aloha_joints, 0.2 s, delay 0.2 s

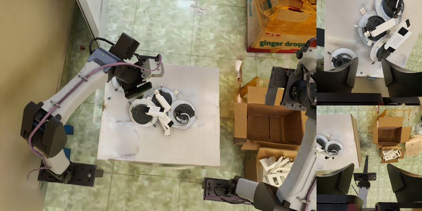R joints -12 86 111 -86 -5 -9, 280 -360 320, 49 -2 -87, -2 -100 1, 87. L joints -28 108 90 -55 30 40, 322 68 132, 0 -56 -83, -96 -24 16, 61. Camera 31 -28 1037, 25 3 -97, 11 -99 0
[-0.485, 1.887, 1.575, -0.952, 0.518, 0.704, 0.70, -0.204, 1.502, 1.941, -1.508, -0.080, -0.160, 1.00]

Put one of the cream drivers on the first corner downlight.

[-0.554, 1.885, 1.701, -1.189, 0.720, 1.011, 0.60, -0.204, 1.502, 1.941, -1.508, -0.080, -0.160, 1.00]
